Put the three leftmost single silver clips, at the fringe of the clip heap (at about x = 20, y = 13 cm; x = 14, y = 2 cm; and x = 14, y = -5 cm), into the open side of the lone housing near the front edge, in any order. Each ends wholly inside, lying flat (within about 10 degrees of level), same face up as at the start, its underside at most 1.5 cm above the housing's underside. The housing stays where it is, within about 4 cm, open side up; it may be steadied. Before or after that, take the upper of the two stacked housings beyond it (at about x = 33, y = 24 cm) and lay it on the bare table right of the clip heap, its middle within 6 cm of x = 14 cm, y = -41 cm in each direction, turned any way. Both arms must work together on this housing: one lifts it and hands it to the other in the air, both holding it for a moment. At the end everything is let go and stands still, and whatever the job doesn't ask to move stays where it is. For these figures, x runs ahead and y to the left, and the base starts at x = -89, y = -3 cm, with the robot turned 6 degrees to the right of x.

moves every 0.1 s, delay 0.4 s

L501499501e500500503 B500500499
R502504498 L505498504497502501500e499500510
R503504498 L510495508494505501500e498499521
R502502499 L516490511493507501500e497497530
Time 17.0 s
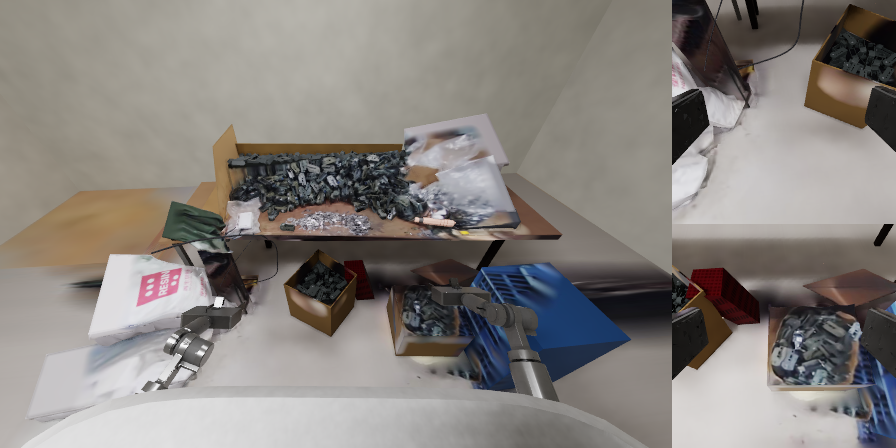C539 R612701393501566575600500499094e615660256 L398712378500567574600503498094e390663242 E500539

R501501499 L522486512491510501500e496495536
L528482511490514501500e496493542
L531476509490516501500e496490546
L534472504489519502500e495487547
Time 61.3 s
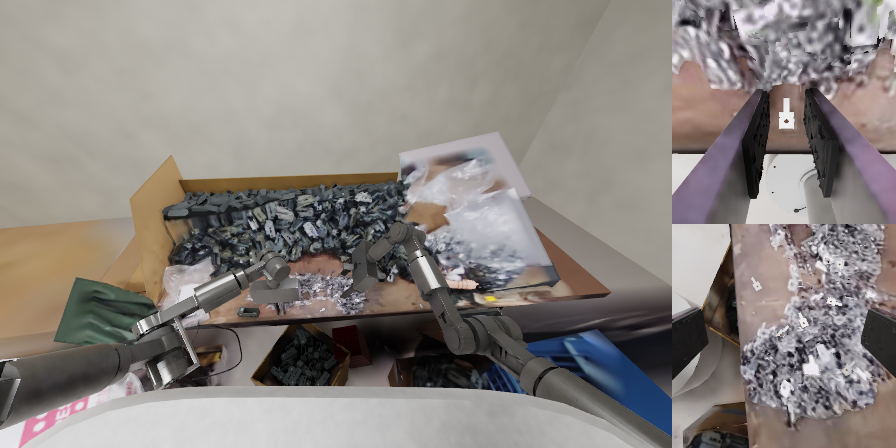C539 R509685380451587502503499600094e572624305 L449714370500600500600500509019e400630309 E500539

L500500500500500500481
L499500500500500500494
L500500500500500500494
L500501500500500500494
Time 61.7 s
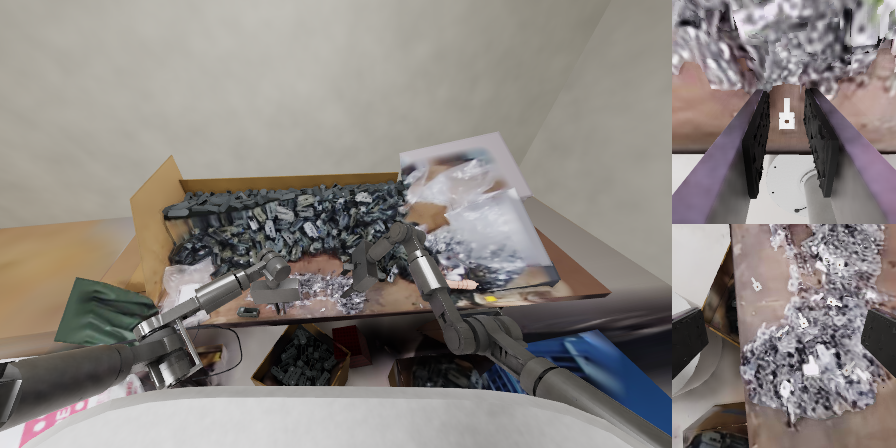C539 R509685380451587502503499600094e572624305 L449714370500600500600500509007e401631308 E500539

L500497500
L500493500
L500489500
L500487500
L500486501
L499486500
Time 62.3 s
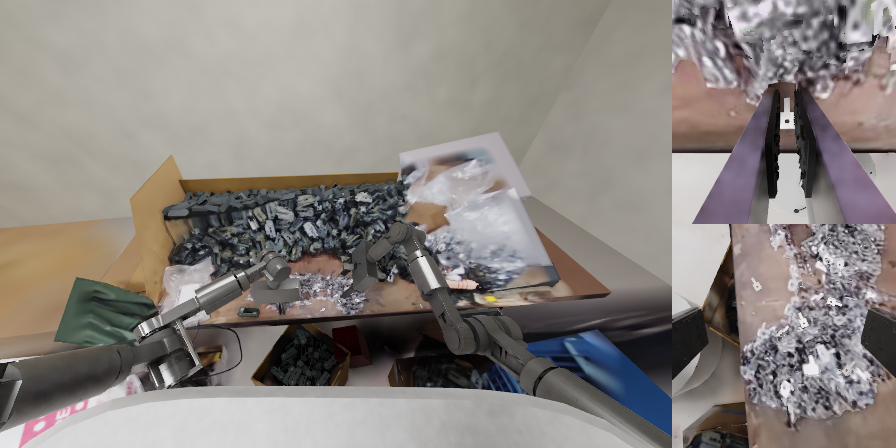C539 R509685380451587502503499600094e572624305 L449714370500600500600500509007e401631308 E500539

L499486500
L499492500
L500497501
hold
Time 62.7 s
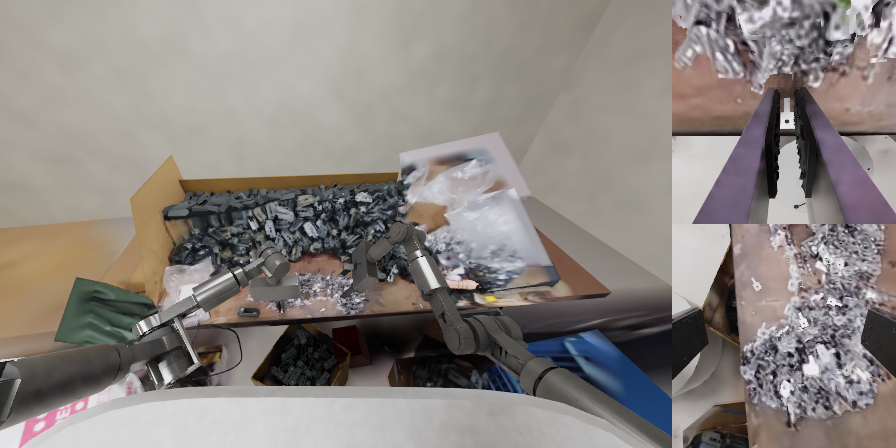C539 R509685380451587502503499600094e572624305 L450707369500600500600500509007e400630309 E500539

hold
hold
hold
L499501500500499500494e499501500
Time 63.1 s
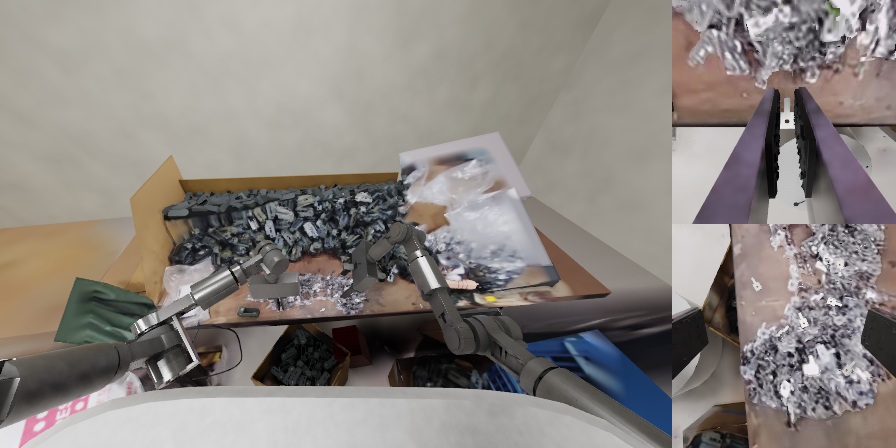C539 R509685380451587502503499600094e572624305 L449705370500600500600500509007e399629310 E500539

L497501499500495500494e498501499
L493500499500490500494e495502498
L489500499500485500494e493503497
L487500499500481500494e492504496
L484500498499478500494e490504495
L482500498499475500494e488504494
L480500498500473500494e487505493
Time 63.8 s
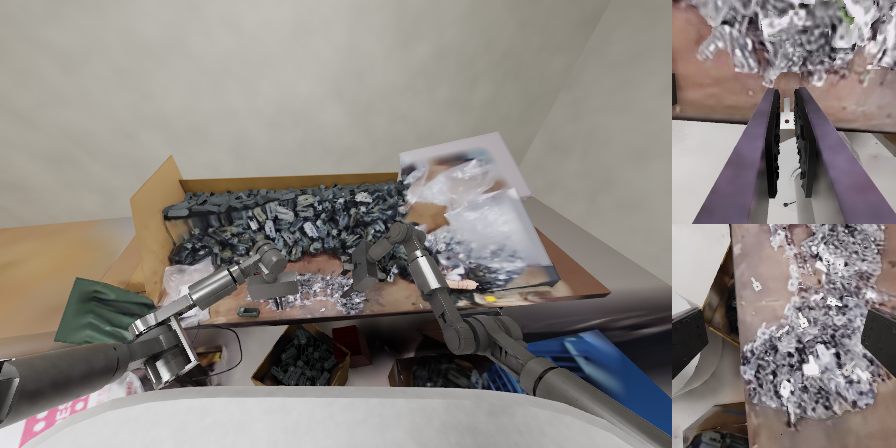C539 R509685380451587502503499600094e572624305 L448705370501600500598499520007e398630309 E500539

L479500498500472500494e486505492
L477500497500471500494e486505493
L477498497500471500494e486505492
L478499497500471500494e487504493
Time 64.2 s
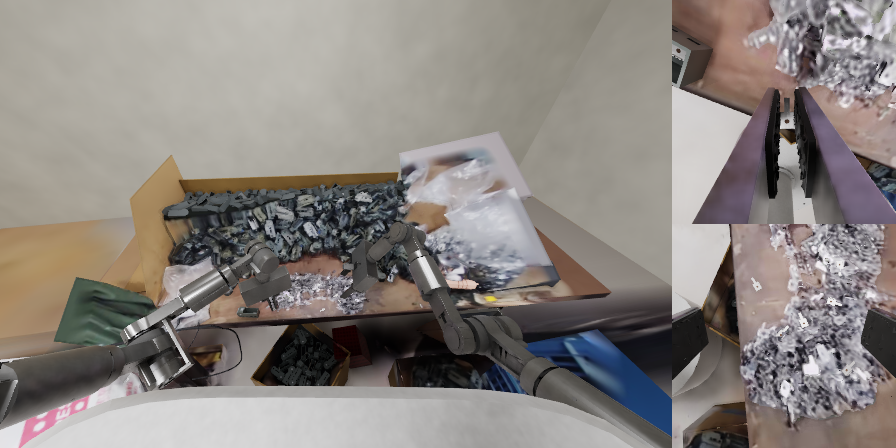C539 R509685380451587502503499600094e572624305 L440705369501600500582499557007e393632307 E500539

L479499498500472501494e488503494
L480498497500475501494e488503494
L481498497500477500494e489503494
L483499498500480500494e490502494
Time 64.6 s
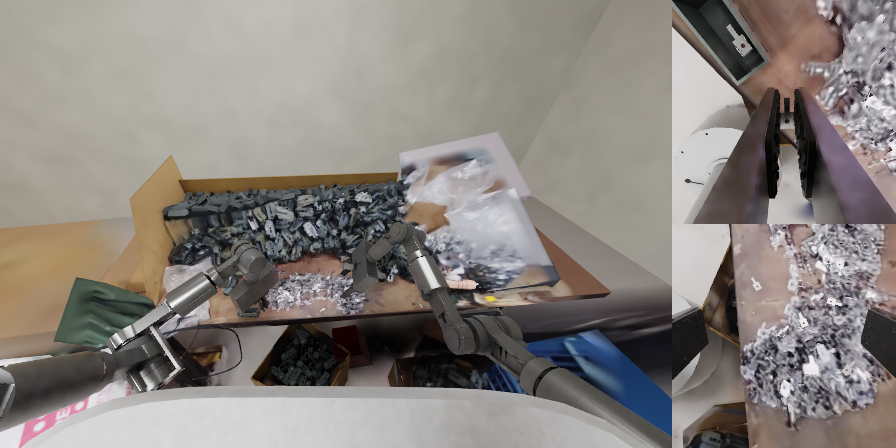C539 R509685380451587502503499600094e572624305 L432704368501600500554499584007e388633304 E500539

L487499498500484500494e493502496
L490499499500488500494e495501497
L494500499500493500494e497501498
L498500500e499500500
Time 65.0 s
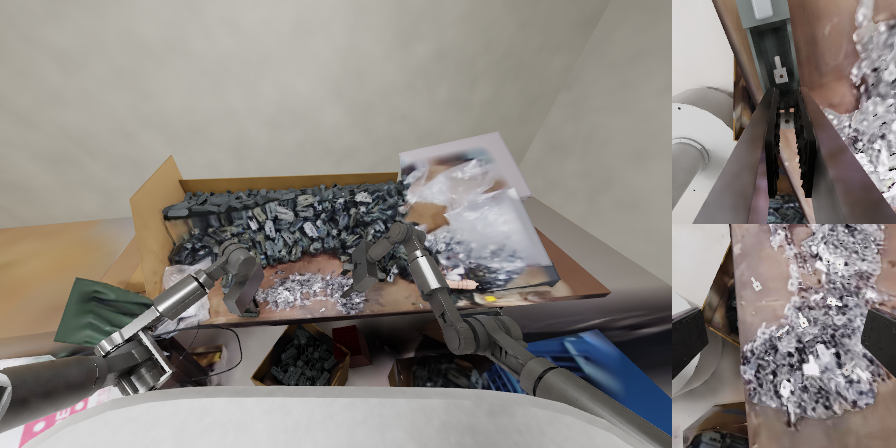C539 R509685380451587502503499600094e572624305 L423703367501600500516500599007e383635301 E500539

hold
hold
hold
hold
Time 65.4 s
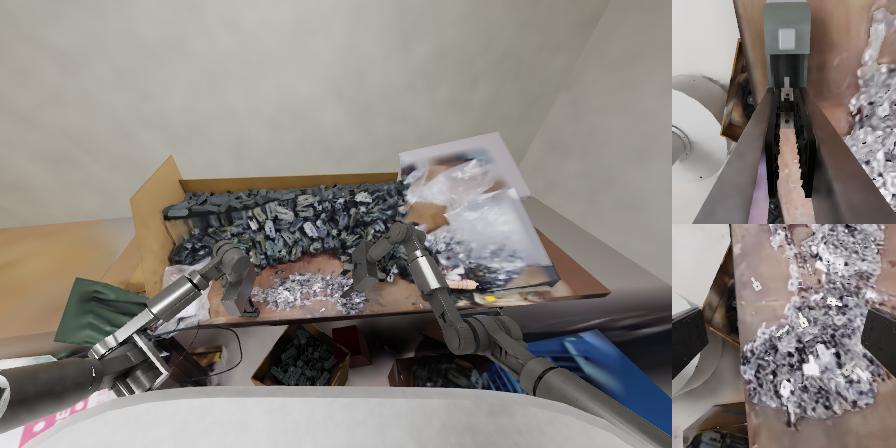C539 R509685380451587502503499600094e572624305 L420703367501600500505500600007e381635300 E500539

L499501500
L499503500
L500504500
L499504500
L499503501
L499503500
L499504500
